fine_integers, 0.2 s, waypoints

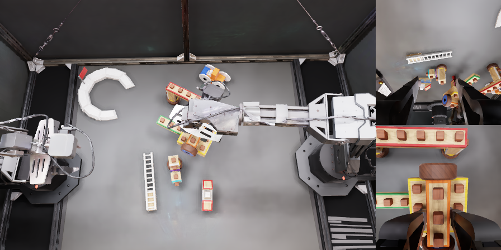R 82 -30 154, 12 -9 -99, -48 -87 2, 31. L -1 291 241, 0 -44 -90, 100 -1 1, 51. Camera -146 0 925, 31 0 -95, -3 -100 -1
8244,-2956,15380,29791,-7668,2111,3087,-71,29121,24129,19838,19563,-4495,5103

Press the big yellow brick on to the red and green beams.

7336,-3805,17605,30354,-6171,2197,0,71,28782,23369,20021,19711,-4058,5128
